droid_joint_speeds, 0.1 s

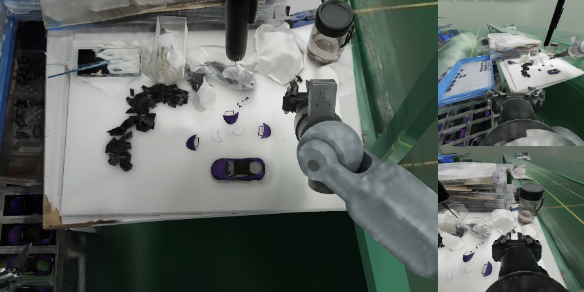R joints -32 57 -30 89 77 -24 49, 629 -158 12, 73 0 -68, 0 -100 0, 22. L joints 128 -71 -74 -135 -28 31 30, 305 346 139, 78 -21 -59, -26 -97 0, 102. Camera 155 3 991, 33 0 -94, 0 -100 0

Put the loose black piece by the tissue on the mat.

[0.00, 0.01, 0.00, -0.02, -0.01, 0.02, -0.01, 0.79, 0.00, 0.00, 0.00, 0.00, 0.00, 0.00, 0.00, 0.00]
